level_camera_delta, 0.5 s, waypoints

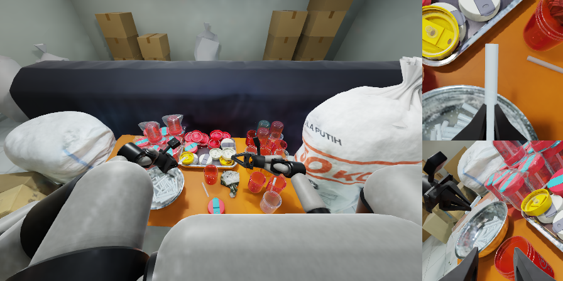R 101 523 422, -95 8 29, 27 66 70, 29. L -173 552 402, 44 83 34, 69 -7 -72, 6. Base. Camera 721, -1 70 72, 100 1 0

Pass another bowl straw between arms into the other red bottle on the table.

R448488523490493517501 L627477518513505470494 B500500500
